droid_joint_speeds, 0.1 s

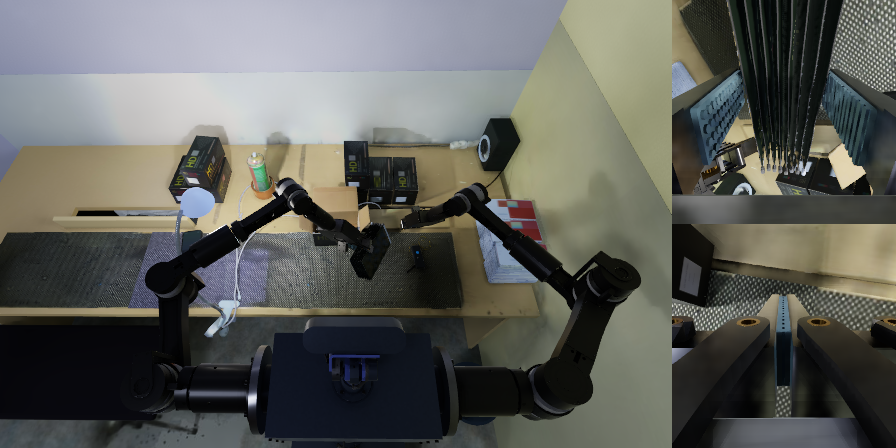R joints -5 52 -73 89 59 24, 603 -207 146, 36 27 -89, 21 -95 -21, 0. L joints -6 77 -67 72 -66 -32, 463 -46 236, 9 -49 -86, 35 83 -44, 50. Camera -106 18 1300, 53 2 -85, 1 -100 -2

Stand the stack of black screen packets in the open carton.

[0.00, 0.00, 0.00, 0.00, 0.00, 0.00, 1.00, -0.07, 0.09, 0.27, -0.12, -0.21, 0.67, 0.54]
